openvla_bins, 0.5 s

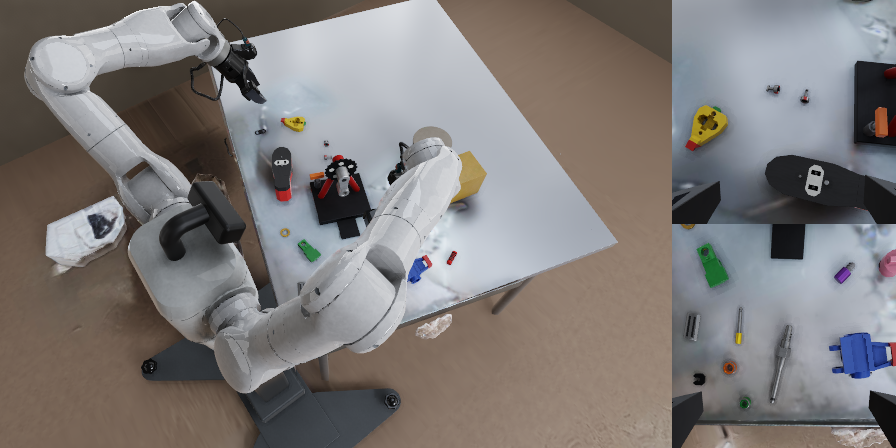R 128 7 998, -17 37 91, 95 -20 25, 89. L -217 -374 1234, 48 32 82, 34 79 -51, 83. Camera 1199, 0 -51 -86

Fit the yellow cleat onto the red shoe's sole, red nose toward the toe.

128 128 128 128 128 128 253 130 129 146 144 160 99 233
